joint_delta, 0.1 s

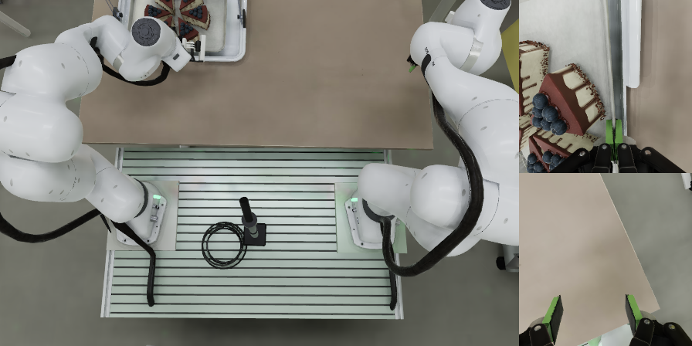R joints -10 -30 -6 -149 -3 120 16, 366 -509 142, 0 0 -100, -46 -89 0, 74. L joints -39 -10 26 -151 37 164 44, 488 272 48, 40 1 -92, -92 0 -40, 5. Camera -168 -22 1148, 21 1 -98, 2 -100 0

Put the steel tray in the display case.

R500500500500500500500499 L500507502504497505502495
